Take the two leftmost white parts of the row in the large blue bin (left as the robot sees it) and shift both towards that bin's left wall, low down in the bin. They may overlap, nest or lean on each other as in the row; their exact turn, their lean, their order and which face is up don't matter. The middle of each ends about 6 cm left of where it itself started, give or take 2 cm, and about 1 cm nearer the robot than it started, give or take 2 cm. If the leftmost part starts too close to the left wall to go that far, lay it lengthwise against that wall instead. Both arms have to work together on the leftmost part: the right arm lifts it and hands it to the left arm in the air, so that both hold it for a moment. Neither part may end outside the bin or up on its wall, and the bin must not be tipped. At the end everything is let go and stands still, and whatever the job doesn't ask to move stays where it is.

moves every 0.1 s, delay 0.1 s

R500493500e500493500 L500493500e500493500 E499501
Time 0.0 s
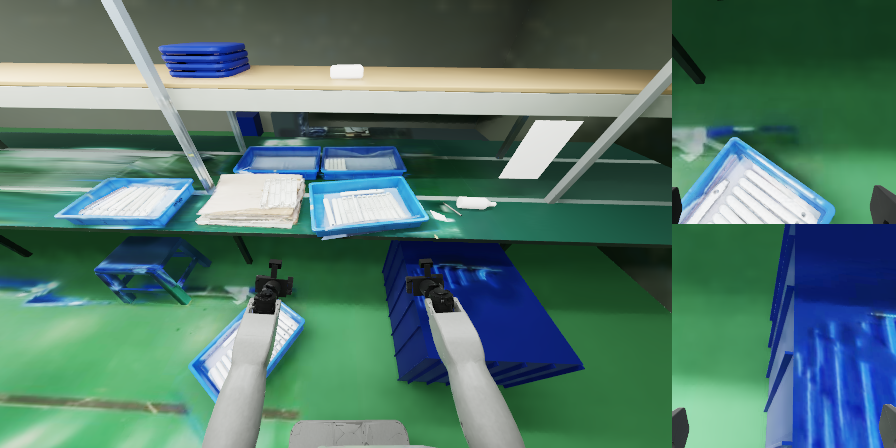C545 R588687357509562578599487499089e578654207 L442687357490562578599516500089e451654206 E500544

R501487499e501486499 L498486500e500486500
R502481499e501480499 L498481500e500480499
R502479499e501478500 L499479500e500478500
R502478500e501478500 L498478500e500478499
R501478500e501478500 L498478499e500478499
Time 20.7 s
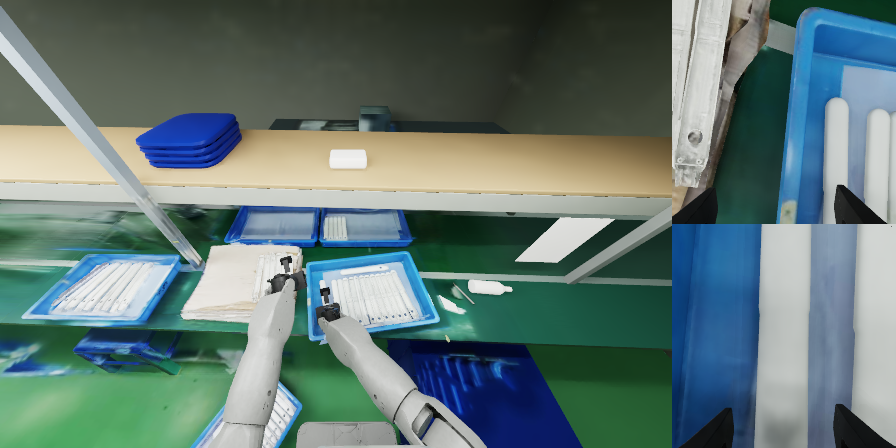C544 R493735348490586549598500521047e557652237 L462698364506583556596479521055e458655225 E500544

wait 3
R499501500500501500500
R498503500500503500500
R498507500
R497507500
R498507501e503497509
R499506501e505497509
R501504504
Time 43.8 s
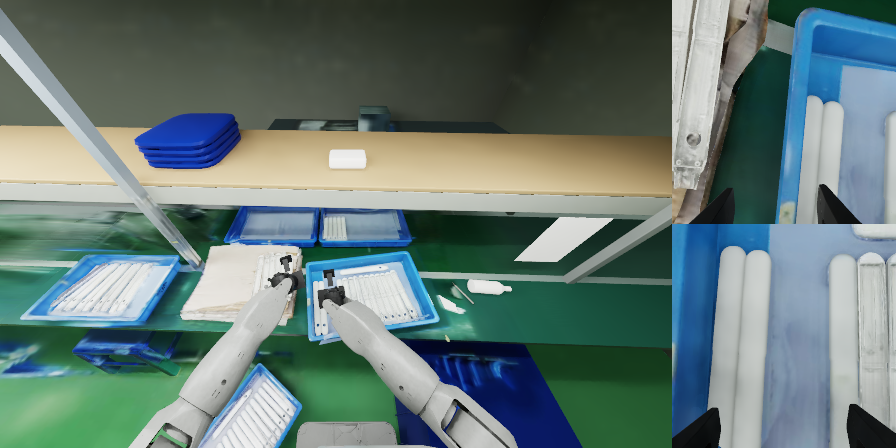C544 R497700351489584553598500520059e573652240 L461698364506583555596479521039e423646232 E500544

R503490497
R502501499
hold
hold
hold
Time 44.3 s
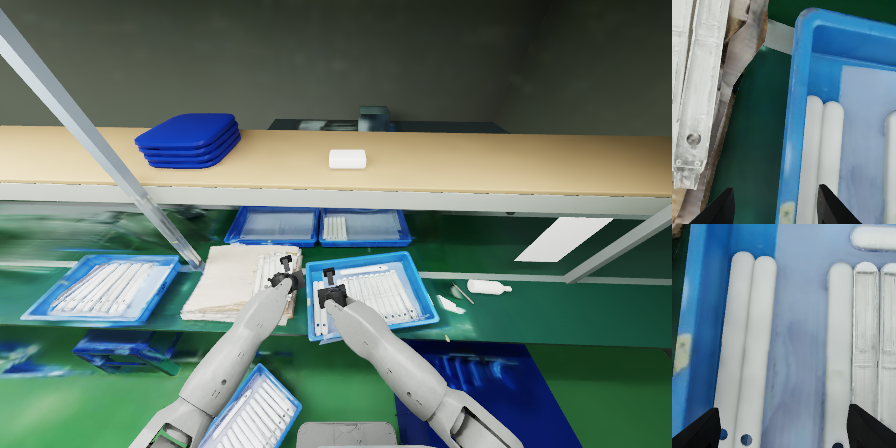C544 R498698349489584553598500521059e575652239 L461698364506583555596479521039e423646232 E500544

hold
hold
hold
hold
hold
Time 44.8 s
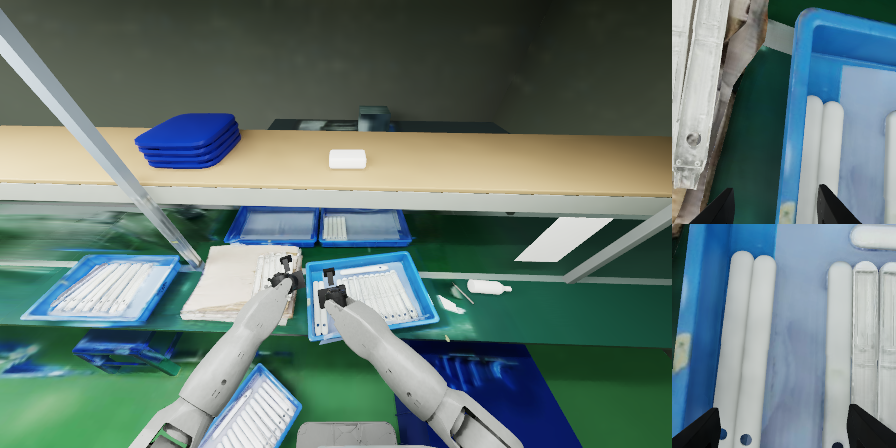C544 R498698349489584553598500521059e575652239 L461698364506583555596479521039e423646232 E500544

hold
hold
hold
hold
hold
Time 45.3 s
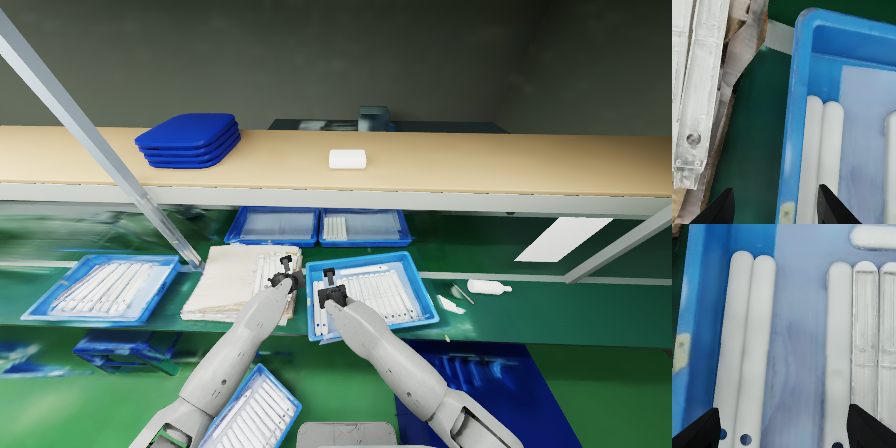C544 R498698349489584553598500521059e575652239 L461698364506583555596479521039e423646232 E500544

done
